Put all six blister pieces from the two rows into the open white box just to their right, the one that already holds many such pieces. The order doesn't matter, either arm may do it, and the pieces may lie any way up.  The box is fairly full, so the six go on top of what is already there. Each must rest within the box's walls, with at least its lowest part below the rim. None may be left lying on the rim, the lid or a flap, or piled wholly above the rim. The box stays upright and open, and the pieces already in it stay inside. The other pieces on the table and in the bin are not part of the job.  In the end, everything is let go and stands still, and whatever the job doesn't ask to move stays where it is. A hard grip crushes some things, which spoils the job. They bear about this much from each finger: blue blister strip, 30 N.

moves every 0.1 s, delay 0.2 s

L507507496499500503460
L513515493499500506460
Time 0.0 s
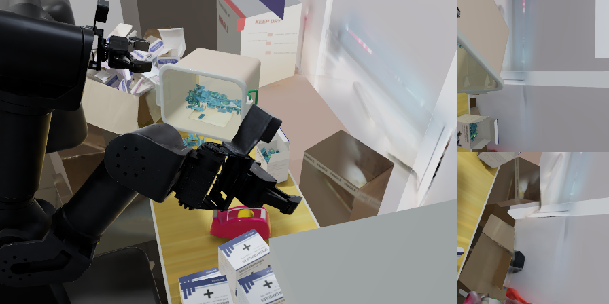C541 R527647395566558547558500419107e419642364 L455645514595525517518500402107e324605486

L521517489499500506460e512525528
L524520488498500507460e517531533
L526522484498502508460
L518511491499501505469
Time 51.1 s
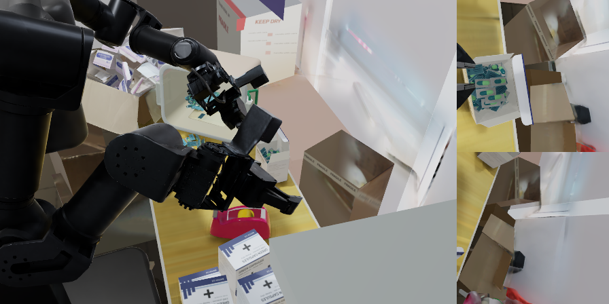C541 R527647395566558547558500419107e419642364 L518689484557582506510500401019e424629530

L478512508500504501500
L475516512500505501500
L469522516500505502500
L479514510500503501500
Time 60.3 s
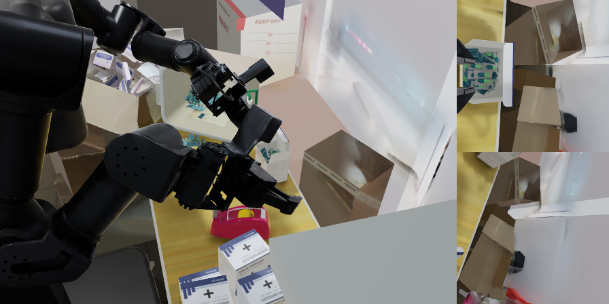C541 R527647395566558547558500419107e419642364 L522681476557582511528494404034e427631524

hold
hold
hold
hold
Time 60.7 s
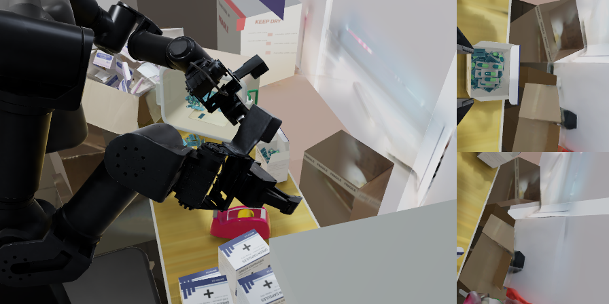C541 R527647395566558547558500419107e419642364 L520680476557582510528492404047e425632525

hold
hold
hold
hold
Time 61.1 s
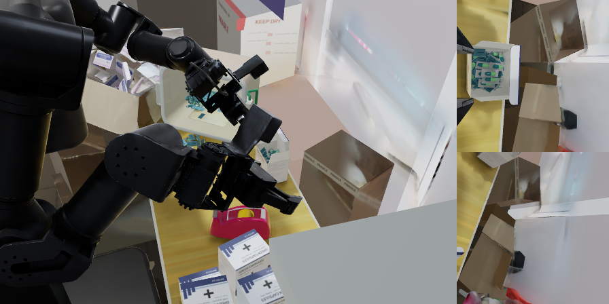C541 R527647395566558547558500419107e419642364 L519680476557582510528491404047e425632525

hold
hold
hold
hold
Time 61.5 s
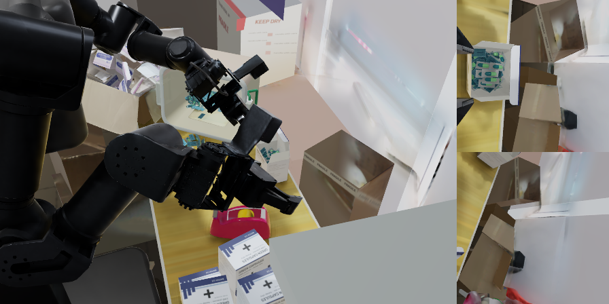C541 R527647395566558547558500419107e419642364 L519680476557582509528491404047e425632525

hold
hold
hold
hold
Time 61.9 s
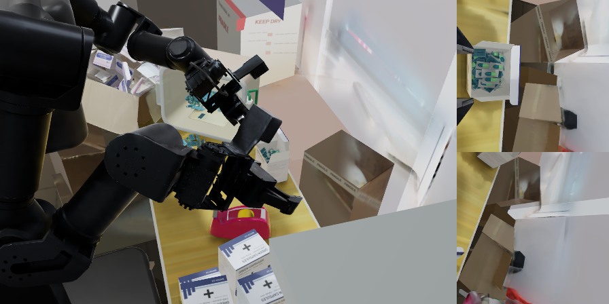C541 R527647395566558547558500419107e419642364 L519680476557582509528491404047e425632525

done
